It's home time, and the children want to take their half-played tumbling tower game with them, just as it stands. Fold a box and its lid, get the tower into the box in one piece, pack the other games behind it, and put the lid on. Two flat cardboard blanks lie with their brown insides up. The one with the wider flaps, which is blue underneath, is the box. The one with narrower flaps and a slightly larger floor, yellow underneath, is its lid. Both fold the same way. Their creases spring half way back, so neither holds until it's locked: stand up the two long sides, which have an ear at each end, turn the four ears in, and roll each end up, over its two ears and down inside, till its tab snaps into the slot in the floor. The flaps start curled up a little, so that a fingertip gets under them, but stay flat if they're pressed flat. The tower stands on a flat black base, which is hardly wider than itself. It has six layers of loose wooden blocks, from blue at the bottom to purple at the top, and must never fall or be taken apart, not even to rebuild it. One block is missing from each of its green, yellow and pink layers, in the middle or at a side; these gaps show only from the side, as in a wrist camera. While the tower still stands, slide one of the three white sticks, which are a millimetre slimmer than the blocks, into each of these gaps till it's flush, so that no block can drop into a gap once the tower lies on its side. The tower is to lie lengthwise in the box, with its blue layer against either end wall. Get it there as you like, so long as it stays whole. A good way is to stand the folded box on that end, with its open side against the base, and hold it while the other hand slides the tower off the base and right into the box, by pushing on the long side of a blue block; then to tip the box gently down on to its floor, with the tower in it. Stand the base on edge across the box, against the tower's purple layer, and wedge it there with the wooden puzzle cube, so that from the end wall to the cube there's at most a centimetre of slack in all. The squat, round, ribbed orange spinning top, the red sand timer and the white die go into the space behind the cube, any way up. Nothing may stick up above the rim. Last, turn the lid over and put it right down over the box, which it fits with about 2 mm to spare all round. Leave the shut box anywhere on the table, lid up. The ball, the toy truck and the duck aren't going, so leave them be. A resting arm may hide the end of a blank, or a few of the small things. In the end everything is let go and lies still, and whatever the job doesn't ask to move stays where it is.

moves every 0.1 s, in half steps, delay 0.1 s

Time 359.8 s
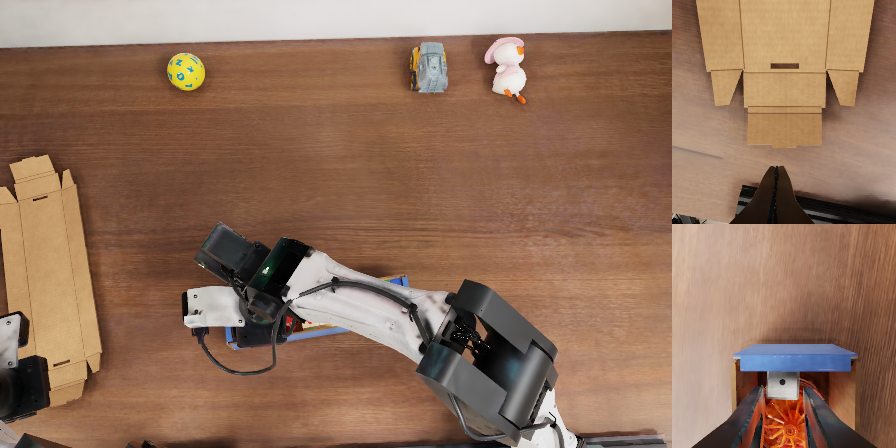C568 R464714293466594492485503599023 L399704268495599510596502528000

R490468507504500506500
R497486503
hold
R503504499
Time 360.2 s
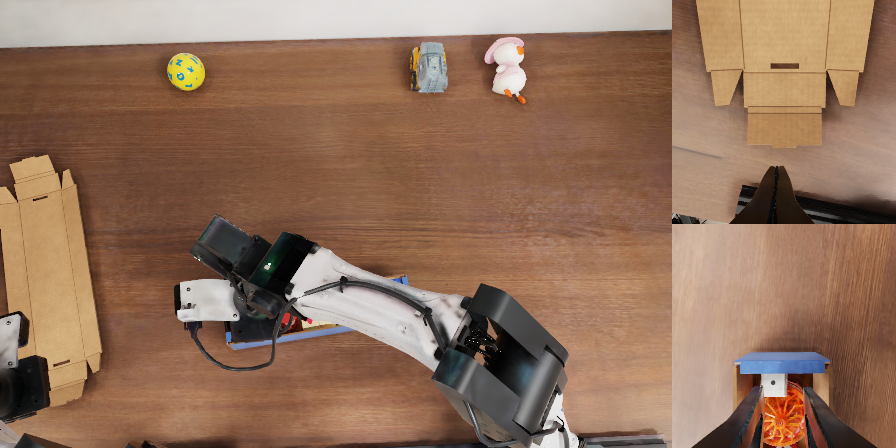C568 R462709294462592495485500599023 L399704268495599510596502528000

R503504499
R503504499
R501504498
R500504500
R500504500
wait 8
R502504501
R504484506500500500527 L501500498500500500540
R506464511500502500527 L501500498500500500540
R510464542500500504513 L501500498499500502540
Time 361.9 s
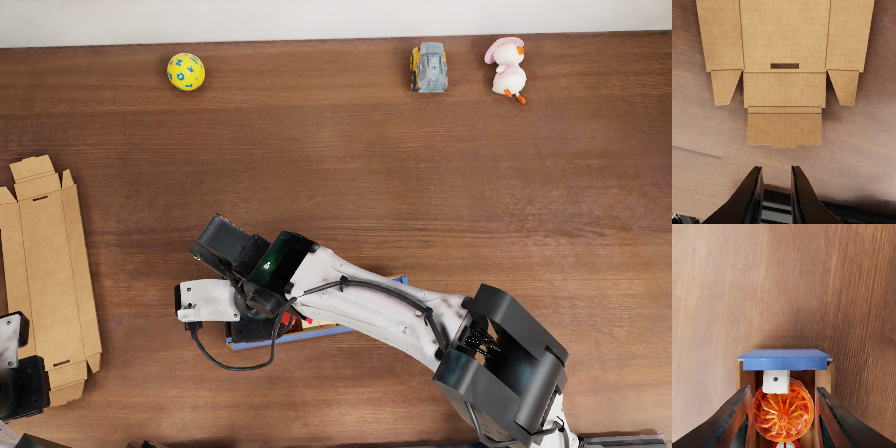C568 R462708293463593494485501599043 L399704268495599510596502528028

R515470570501500507500 L501500498500500500540
R522482584500498509500 L503500499500500500540
R525496581499496506500 L503500499500500500523
R529508572498494505500 L500500500499500502508
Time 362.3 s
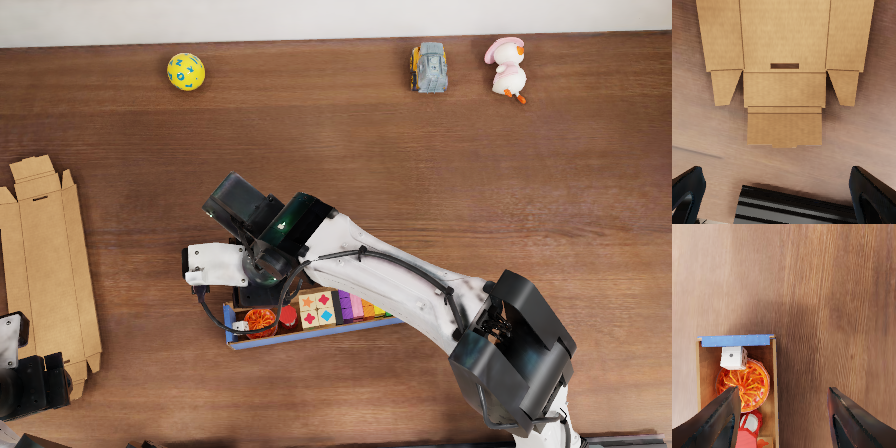C568 R465701305460591497488498599050 L399704268495599510596502528087

R530510570498492505500
R519508546498492505500
R521508546499492506500
R526508551499492508500
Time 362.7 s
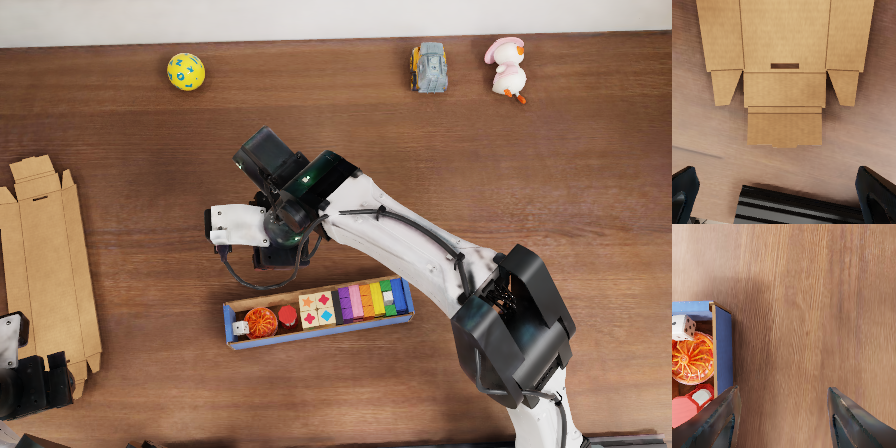C568 R470701317458590497487497599050 L399704268495599510596502528091

R533508565499494508500
R543508571499496508500 L503514499
R543508570499494508500 L502526501
R543506565500492511500 L501534503
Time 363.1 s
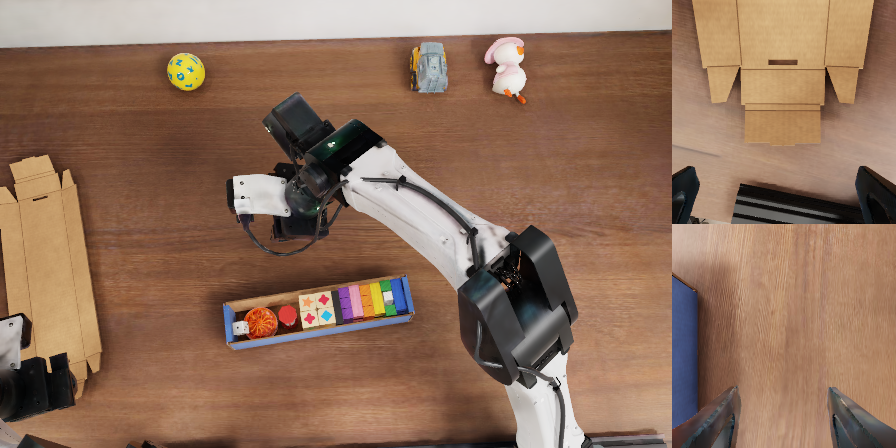C568 R477700328455589498487496599050 L399705267495599510596502528091

R527508543499492508500 L498524504
R530508540499494508500 L502528505
R537508545500494509500 L499534506
R546508555500494511500 L502542505
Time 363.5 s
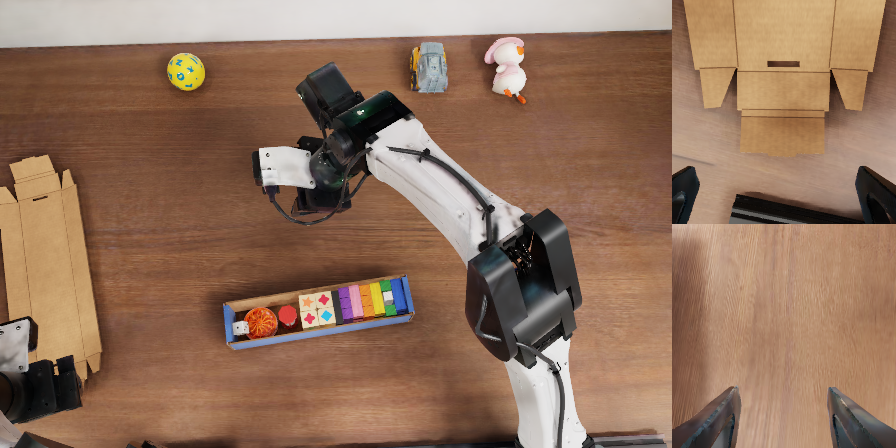C568 R483699338451587498486494599050 L399709267494599510596503529091

R537510540499496508500 L505534502
R532512536501496507500 L505536502
R529510528499496506500 L500538504
R527510527499494508500 L503542503
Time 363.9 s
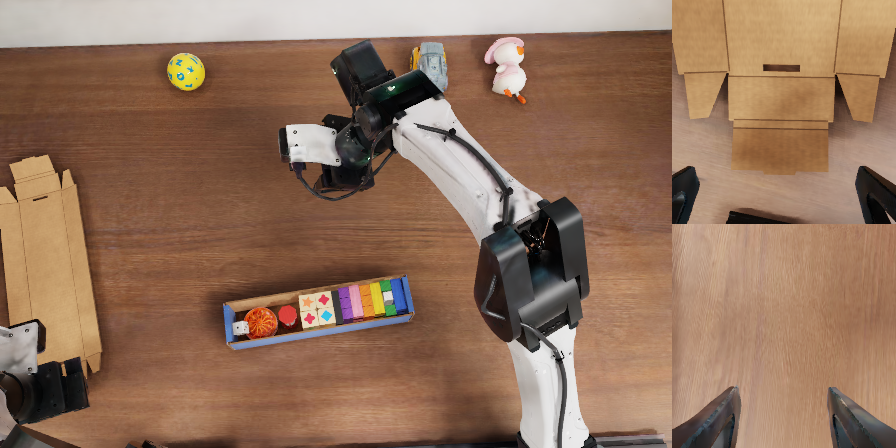C568 R490699346448586501487491599050 L399714268493599510596503529091

R526512525499496506500 L505532502
R523514521499498506500 L503524503
R518512514498496505500 L500520504
R515512511496498505500 L500520504
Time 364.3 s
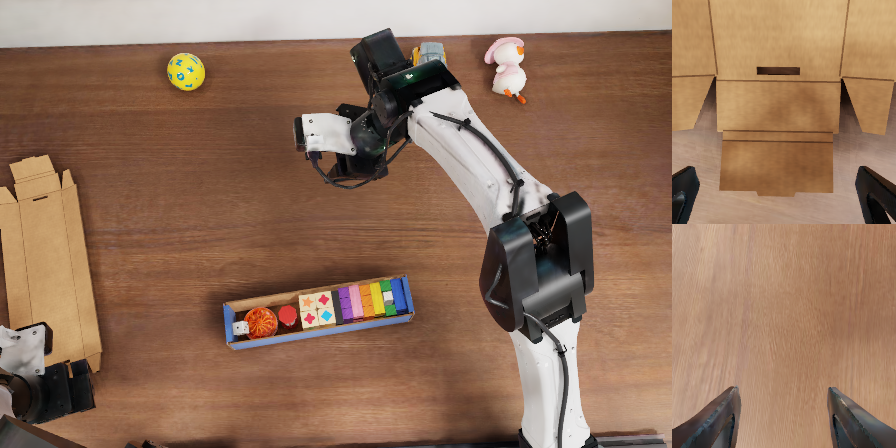C568 R494698351446584502486489598050 L400718268494599510596503529091

R514514513498498505500 L503520503
R513514510 L501518503
R513514510496498505500 L501518503
R513514510 L501516503
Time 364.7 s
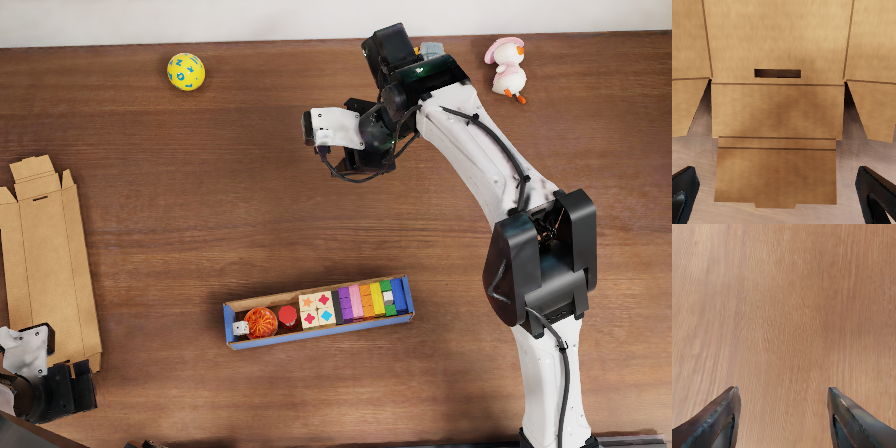C568 R497698353445584503486488598050 L400720268494599510596503529091

R513514510 L501516503
R508514506 L501514503
R504514502 L501512503
R501516498 L501510503
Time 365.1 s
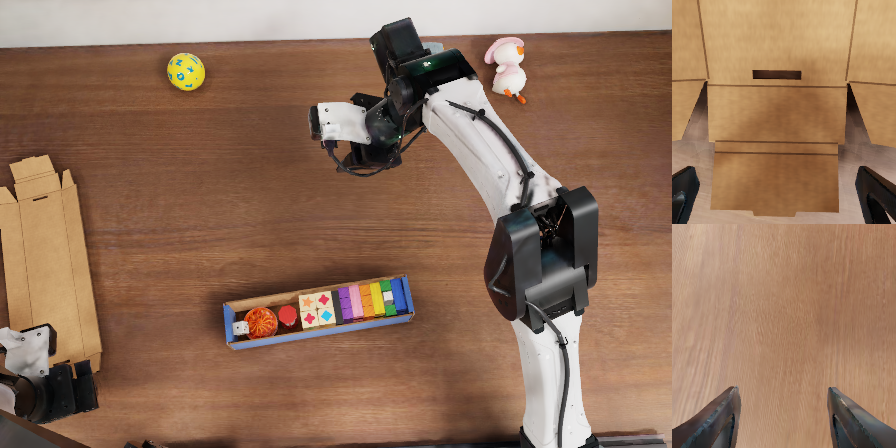C568 R499698355445583503486487598050 L400721268494599510596503529091

R501516498 L500508504
R501516498 L500508504
R501516498 L501506503
R501514498
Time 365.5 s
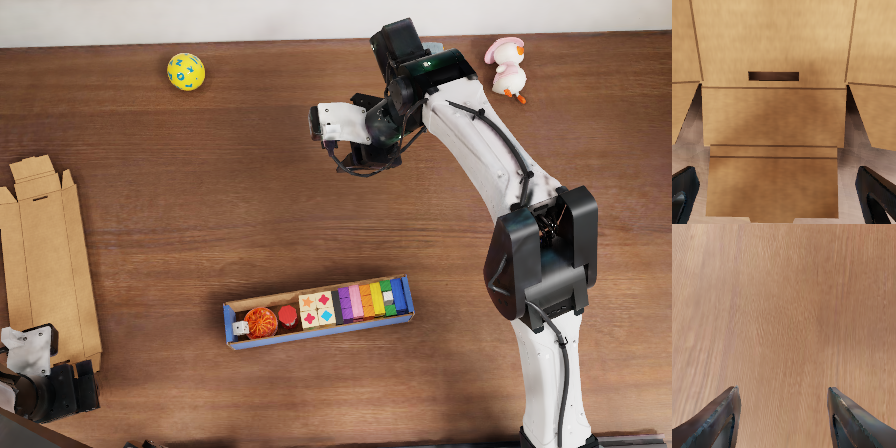C568 R498698355444583502485488598050 L400722268495599510596502529091

R501508498
hold
hold
hold
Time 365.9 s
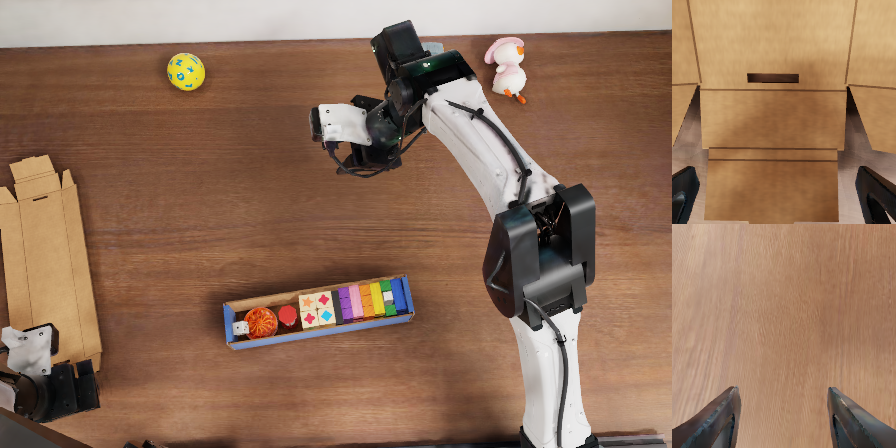C568 R498699354444583501485489598050 L400722268495599510596502529091

hold
R503504499
R503504499
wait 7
L497500501502500501495
L497500501502500501495
L500500500501500498495
L501500498501500498495
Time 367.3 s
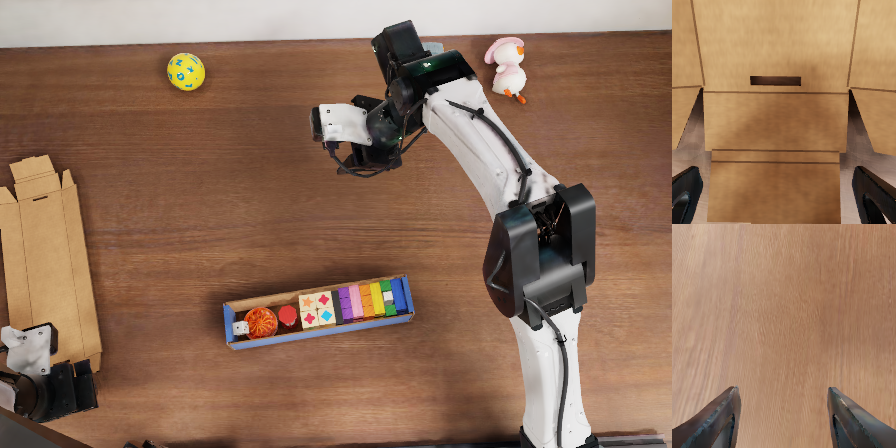C568 R499699355444583501486489598050 L400722268494599510596503529087

L500500500501500498495
L500498500502502501495
L502498501502502501495
L502498501502502501495
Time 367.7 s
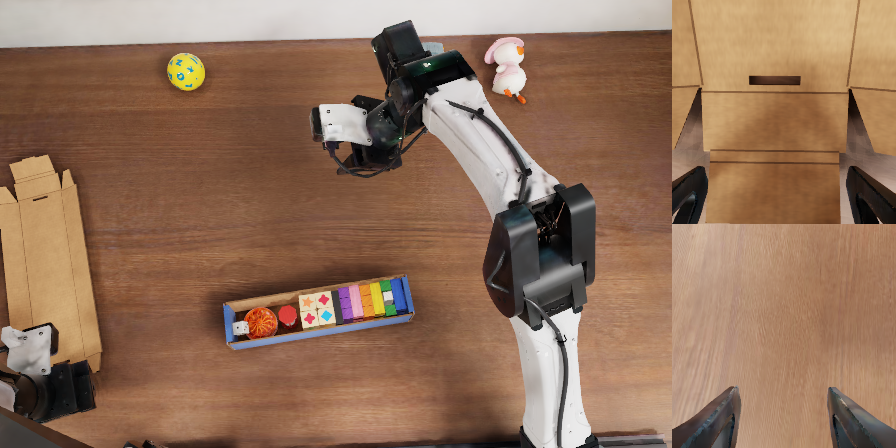C568 R499699354444583501486489598050 L400722268495599510596502529080

L502498501500502500495
L502498501500502500495
L500498500502500501495
L500498500502500501495
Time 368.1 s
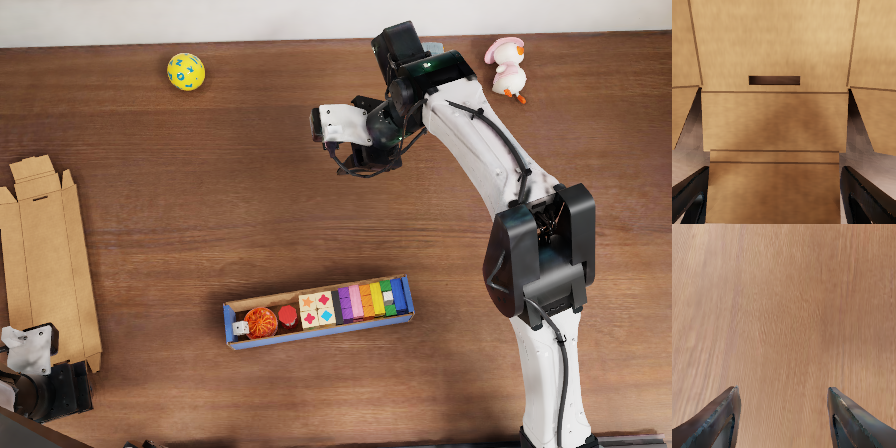C568 R499700354444583500486490598050 L400722268495599510596502528072

L501498503500500500495
L499498502502500501495
L499498502502500501495
L499498502502500501495
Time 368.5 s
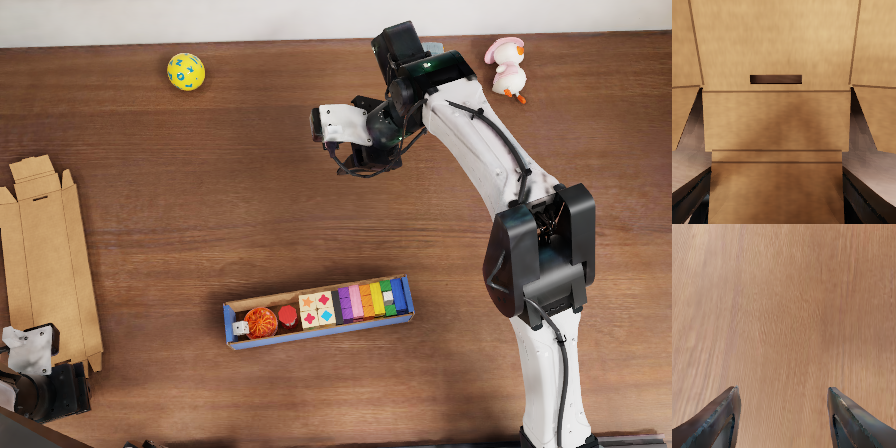C568 R499700354444583500486490598050 L400722268495599510596502528066

L499498502500500500495
L500498500500500500495
L500498500500500500508
L500498504500508500500
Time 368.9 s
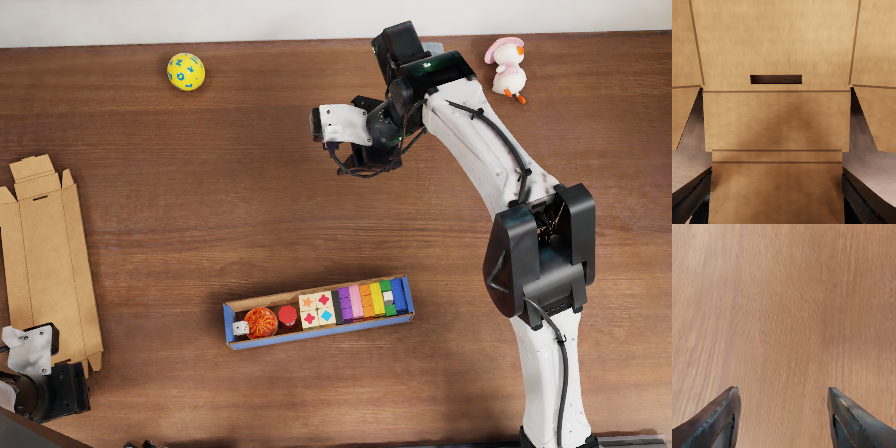C568 R499700354444583500486490598050 L400722268495599510596502528065

L501498507500516500500
L501496512500526500500
L502494516500532500500
L502494525500538500500
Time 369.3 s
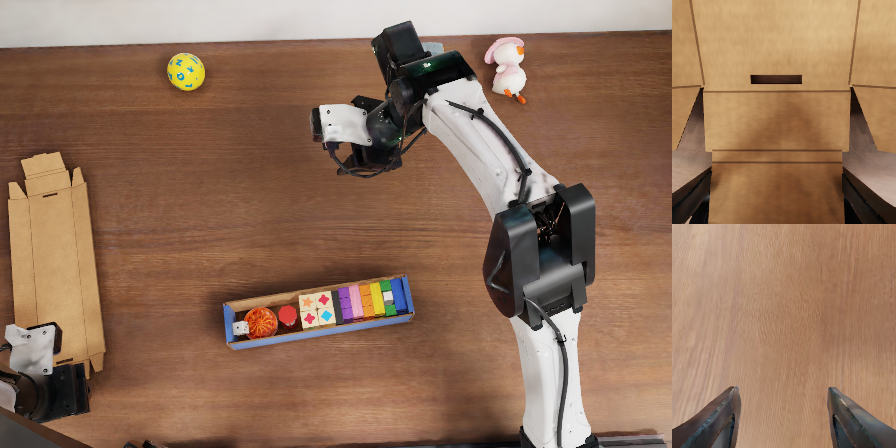C568 R499700354444583500486490598050 L400722269495599511598502521065

L500492530502542501500
L498492534501544503500
L500494535500544500500
L503496537500542500500
